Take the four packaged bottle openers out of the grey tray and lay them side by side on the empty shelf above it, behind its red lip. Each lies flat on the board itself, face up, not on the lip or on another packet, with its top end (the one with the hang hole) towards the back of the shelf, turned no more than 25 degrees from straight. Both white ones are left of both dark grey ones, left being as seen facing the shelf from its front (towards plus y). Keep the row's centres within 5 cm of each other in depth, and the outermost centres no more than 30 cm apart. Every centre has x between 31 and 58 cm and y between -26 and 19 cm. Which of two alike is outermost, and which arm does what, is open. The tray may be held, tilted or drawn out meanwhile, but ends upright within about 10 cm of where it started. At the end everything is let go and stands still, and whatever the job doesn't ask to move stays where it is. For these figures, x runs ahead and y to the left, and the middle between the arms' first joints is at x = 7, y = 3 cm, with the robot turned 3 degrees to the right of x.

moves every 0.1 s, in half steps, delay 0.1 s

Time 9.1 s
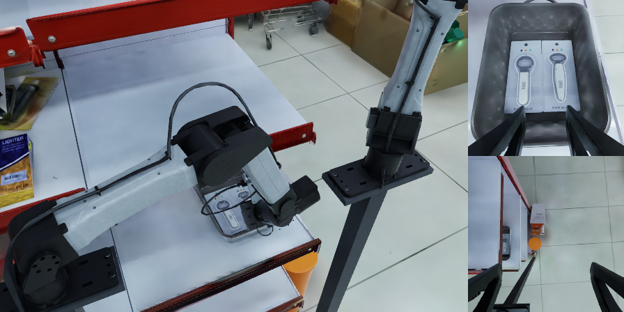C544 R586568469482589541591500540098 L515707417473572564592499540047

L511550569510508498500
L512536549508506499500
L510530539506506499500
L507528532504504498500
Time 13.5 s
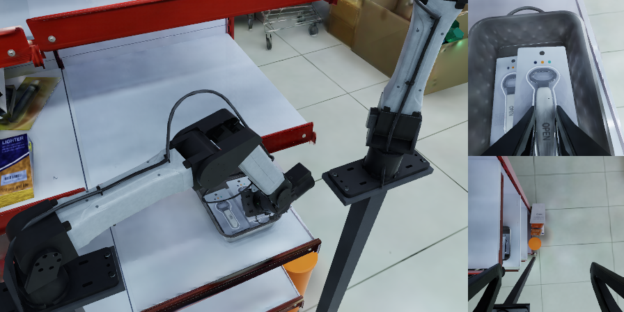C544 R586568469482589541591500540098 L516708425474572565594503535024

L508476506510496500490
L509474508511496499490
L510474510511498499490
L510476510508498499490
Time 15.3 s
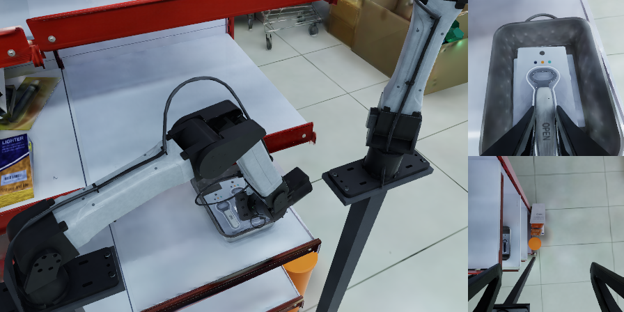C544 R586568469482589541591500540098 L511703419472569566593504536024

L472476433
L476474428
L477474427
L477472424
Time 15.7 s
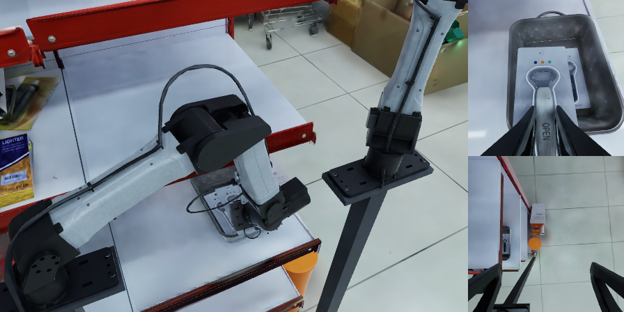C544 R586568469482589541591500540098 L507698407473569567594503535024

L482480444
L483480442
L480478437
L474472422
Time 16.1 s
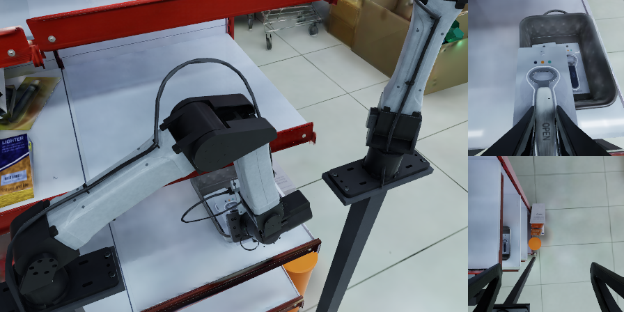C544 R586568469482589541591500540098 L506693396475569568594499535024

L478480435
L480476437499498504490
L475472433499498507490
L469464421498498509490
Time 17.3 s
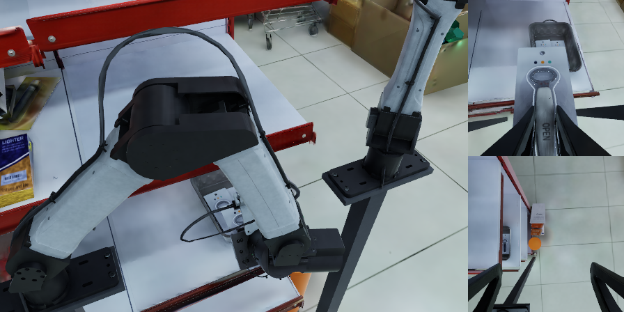C544 R586568469482589541591500540098 L512659366483568571594490532024

L427372484500494526490
L412376500500496526490
L396384513502496525490
L385418530504498527490
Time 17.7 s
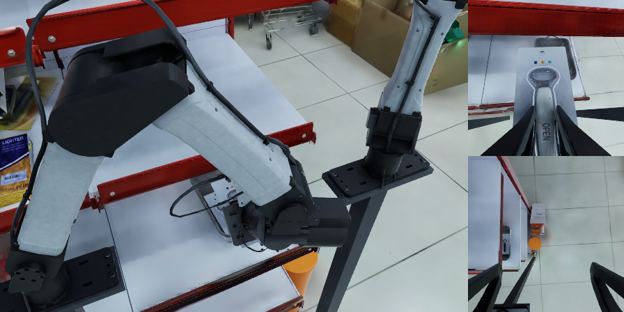C544 R586568469482589541591500540098 L506637365482568571594489533024

L385450543504498527490
L388476551503498528490
L418490536501500524490
L430496538500502518490
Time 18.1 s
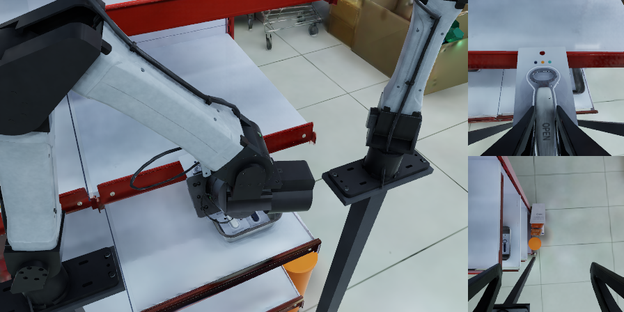C544 R586568469482589541591500540098 L490629372476565572593493537024

L433500544501504514490
L417502554501502514490
L439502543501504511490
L448504545501506511490
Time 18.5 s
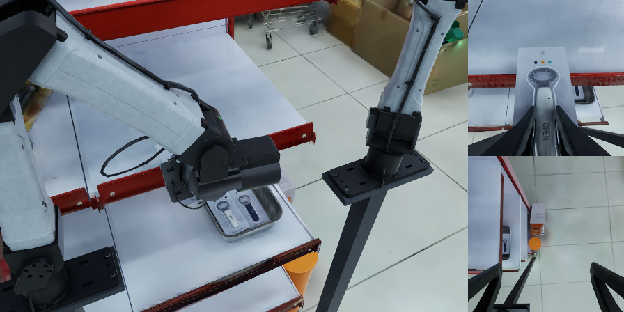C544 R586568469482589541591500540098 L480628379474564572592494538024

L448508548501506511490
L437510552500504510490
L433508556500504510490
L439508559499506507490
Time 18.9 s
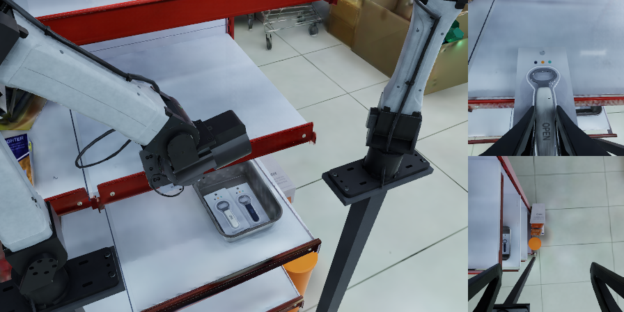C544 R586568469482589541591500540098 L470628386473562573592494539024

L450510555498508506490
L454516556495510506490
L457516558495512503490
L458518561494512501490
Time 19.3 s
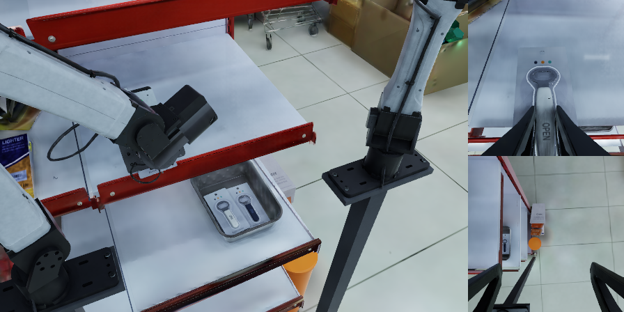C544 R586568469482589541591500540098 L459628395470561573591496541024

L465524559493514499490
L476526555493514496490
L485530550493516496490
L496532533491514498490
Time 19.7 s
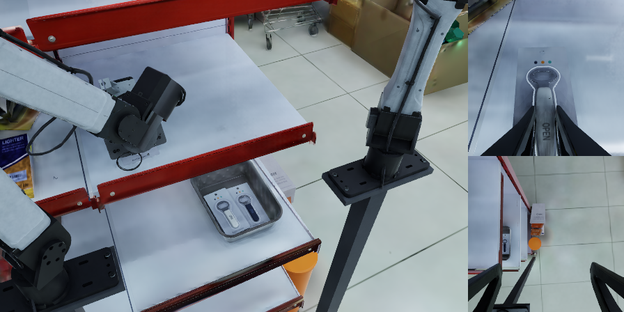C544 R586568469482589541591500540098 L451629403470562573591495541024

L505542519491514498490
L510546510490512497490
L505548507490508497490
L503546505490506497490
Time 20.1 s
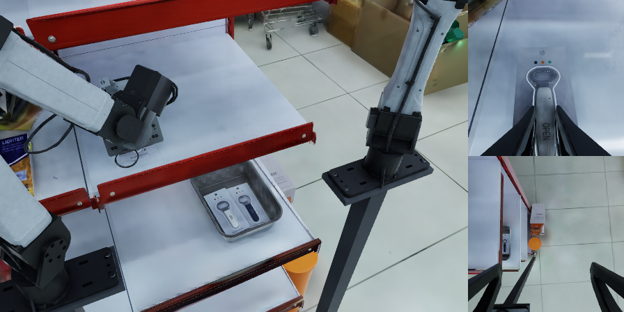C544 R586568469482589541591500540098 L450633406473564572592496538024

L503542505493506496490
L502540504493506496490
L500540503491506495490
L502540504491506495490
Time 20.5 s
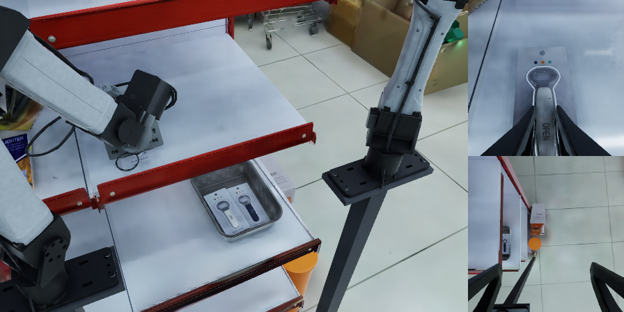C544 R586568469482589541591500540098 L450636406474565571593496538024

L503536503493504496490
L504532501493504496490
L504526498494504498490
L504524498494504498490
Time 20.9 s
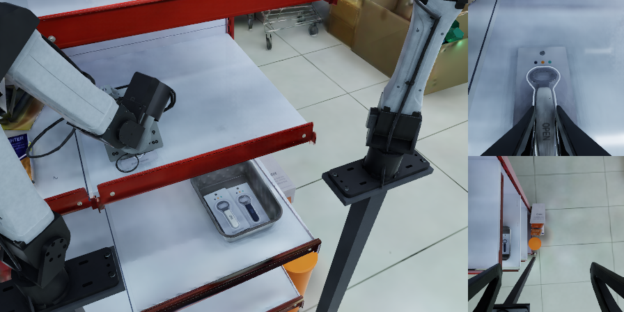C544 R586568469482589541591500540098 L450637407475566571593495538024

L503524497494504498490
L503524497493504499490
L500520497493504499490
L501512498
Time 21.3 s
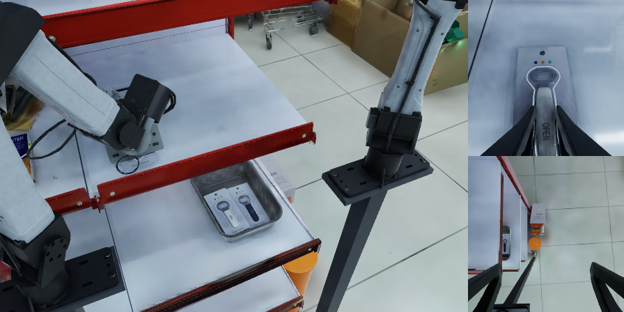C544 R586568469482589541591500540098 L450639407476568570593496537024

L502504501
hold
hold
hold
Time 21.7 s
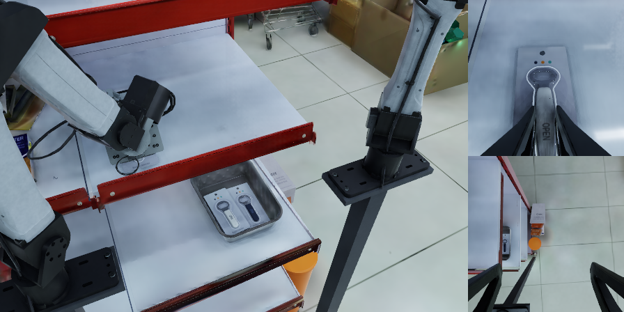C544 R586568469482589541591500540098 L450640407477568569593495536024

hold
hold
L498500499502498501523
L498500499502500501523
L498500499500500500517
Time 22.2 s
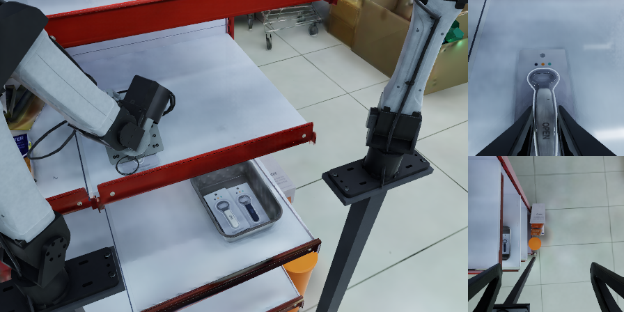C544 R586568469482589541591500540098 L451640407477568570593495536045

hold
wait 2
L502480504507498498500
L505458509514498493500
L514448493507496498500
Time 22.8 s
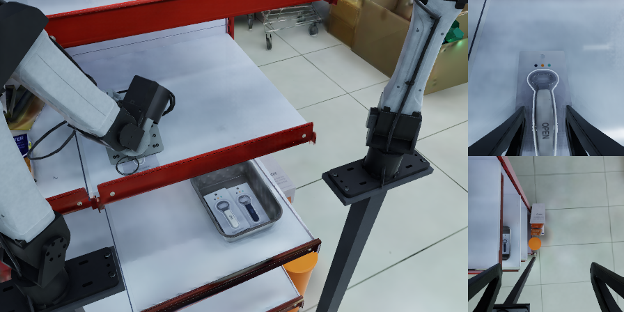C544 R586568469482589541591500540098 L451639407477567570593494535045

L523444472499494504500
L538456451492492509500
L548464438491492511500
L529478446491490511500
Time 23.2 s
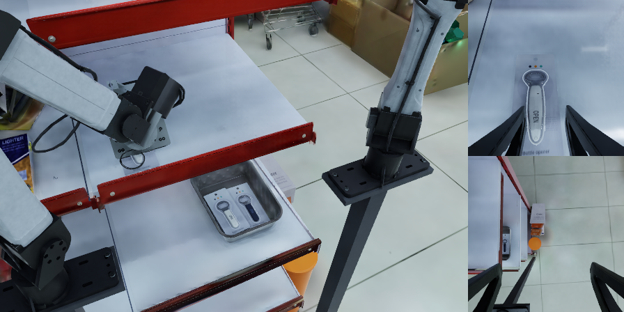C544 R586568469482589541591500540098 L458632402477567570594496534045

L526484443494488508500
L533484444498486506500
L543482445499488504500
L550490445500490503500
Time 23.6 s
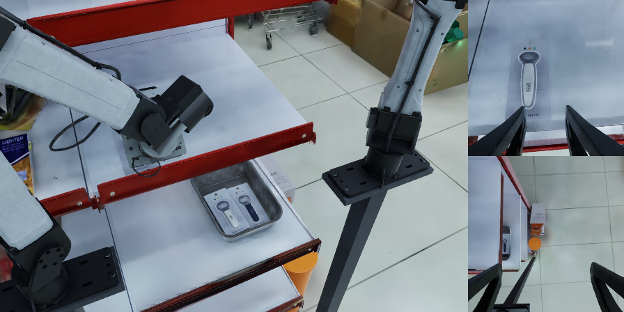C544 R586568469482589541591500540098 L466631394475569568594499535045

L547498443499488504500
L545502442501488506500
L548508444500488503500
L547512448502488501500
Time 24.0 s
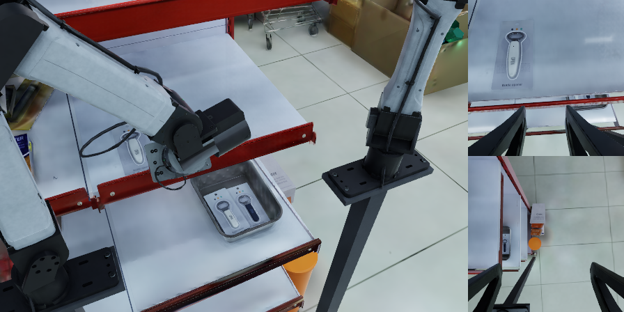C544 R586568469482589541591500540098 L477633385474570567593500536045

L550516448500490503500
L532508464500490503500
L528520469502492501500
L528534472500492503500
